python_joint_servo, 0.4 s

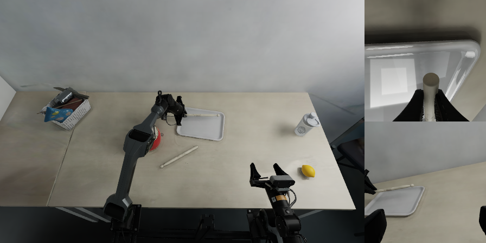R joints -1 -1 0 6 16 5, 179 -279 203, 98 13 -16, 10 -97 -20, 100. L joints -18 144 -122 -26 54 -93, 529 59 62, 25 -43 -87, 96 3 27, 13. Camera -144 35 1022, 55 3 -84, 4 -100 -1
right.servo_j([-0.021, -0.009, -0.006, 0.100, 0.274, 0.080])
right.gripper.move(0.100)
left.servo_j([-0.309, 2.511, -2.134, -0.454, 0.939, -1.631])
left.gripper.move(0.013)

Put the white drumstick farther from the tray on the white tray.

left.servo_j([-0.321, 2.593, -2.177, -0.443, 0.917, -1.638])
left.gripper.move(0.000)
